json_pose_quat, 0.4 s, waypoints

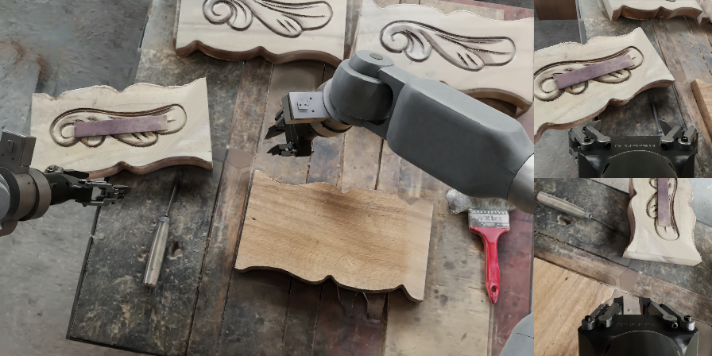R 498 58 89, -1 46 -89, 93 32 16, 23. L 380 317 99, 42 -33 -84, -20 -94 27, 89. Camera 88 -11 1183, 30 5 -95, 17 -98 0
{"right": {"position": [0.498, 0.058, 0.089], "rotation": [0.138, -0.549, -0.802, -0.193], "gripper": 0.023}, "left": {"position": [0.380, 0.317, 0.099], "rotation": [0.158, 0.958, -0.067, 0.230], "gripper": 0.089}}

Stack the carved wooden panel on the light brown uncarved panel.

{"right": {"position": [0.504, 0.083, 0.084], "rotation": [0.127, -0.578, -0.773, -0.227], "gripper": 0.010}, "left": {"position": [0.393, 0.372, 0.095], "rotation": [0.151, 0.957, -0.070, 0.236], "gripper": 0.098}}
